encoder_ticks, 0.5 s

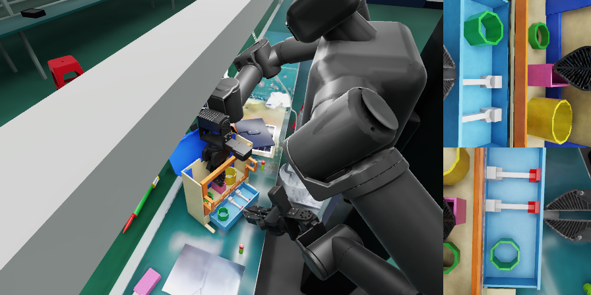R joints -62 -25 92 -111 24 15 81, 275 56 104, -11 9 -99, 28 96 5, 0. L joints 55 28 -30 -119 0 -1 24, 151 82 35, 79 -25 -56, -31 -95 0, 12. Camera 47 545 788, 29 -67 -69, -92 -40 0
1342,1763,3095,780,2324,2213,2969,0,2669,2371,1705,694,2047,2035,2320,12

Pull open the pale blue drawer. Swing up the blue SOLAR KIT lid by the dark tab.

1346,1763,3099,785,2326,2214,2965,0,2671,2374,1705,694,2047,2033,2318,30
